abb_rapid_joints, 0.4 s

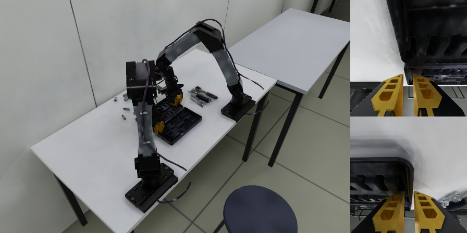R joints 32 120 79 -66 -13 31, 237 -116 20, -37 3 -93, -2 -100 -3, 13. L joints -43 111 69 -66 14 -39, 162 101 34, -40 3 -92, -4 -100 -2, 14. Camera -422 658 854, 48 -56 -67, -75 -66 0
T_ROB_R: MoveAbsJ [32.5,119.5,78.5,-66.4,-12.8,30.8], vmax, fine, tool0;
T_ROB_R: g_MoveTo 13.4;
T_ROB_L: MoveAbsJ [-42.9,111.0,68.5,-66.2,14.2,-38.8], vmax, fine, tool0;
T_ROB_L: g_MoveTo 13.7;

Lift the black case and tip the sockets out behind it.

T_ROB_R: MoveAbsJ [31.2,113.3,77.6,-66.2,-10.7,31.6], vmax, fine, tool0;
T_ROB_R: g_MoveTo 26.2;
T_ROB_L: MoveAbsJ [-42.7,105.1,67.7,-63.2,14.2,-39.2], vmax, fine, tool0;
T_ROB_L: g_MoveTo 26.5;
